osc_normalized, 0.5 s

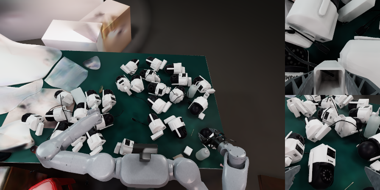R 256 -396 322, 76 33 -56, 40 -92 0, 82. L 363 404 162, 24 37 -90, 45 -86 -24, 36. Camera -112 27 1341, 53 -1 -85, 3 -100 3

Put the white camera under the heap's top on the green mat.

[0.000, 0.000, 0.000, 0.000, 0.000, 0.000, -0.99, -0.052, -0.713, 0.067, 0.000, -0.015, -0.126, 1.00]
